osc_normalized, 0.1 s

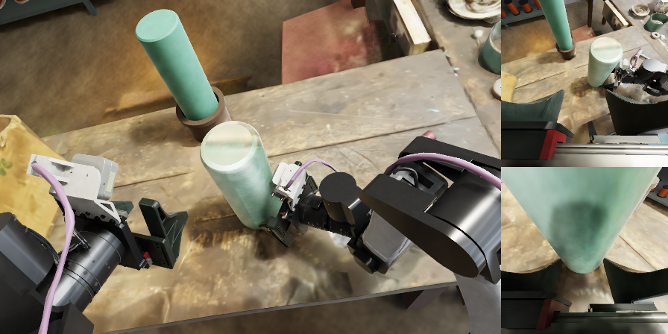R 312 72 30, 50 84 -22, 86 -51 1, 87. L 224 210 277, 86 -33 -39, -35 -94 0, 87. Camera 2 -5 701, 52 14 -84, -9 -97 -22

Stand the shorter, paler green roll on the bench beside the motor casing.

[0.035, 0.041, 0.004, 0.001, 0.003, -0.029, -1.00, 0.000, 0.000, 0.000, 0.000, 0.000, 0.000, -1.00]
